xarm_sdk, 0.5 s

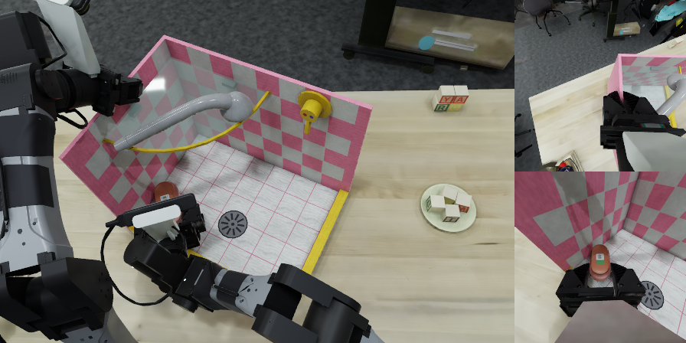R 362 281 45, 88 30 -38, 33 -94 1, 57. L 489 294 311, 69 -32 -65, -42 -91 0, 8. Camera 8 7 843, 49 9 -87, 5 -100 -7
right.set_servo_cartesian([362.4, 280.7, 45.0, 177.7, -67.8, 21.3])
right.set_gripper_position(517)
left.set_servo_cartesian([489.4, 294.1, 310.9, 179.9, -49.3, -25.0])
left.set_gripper_position(73)

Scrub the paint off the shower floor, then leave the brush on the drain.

right.set_servo_cartesian([379.2, 269.0, 38.7, 180.2, -67.1, 20.1])
right.set_gripper_position(403)
left.set_servo_cartesian([488.6, 292.9, 312.8, 179.8, -49.9, -25.0])
left.set_gripper_position(0)
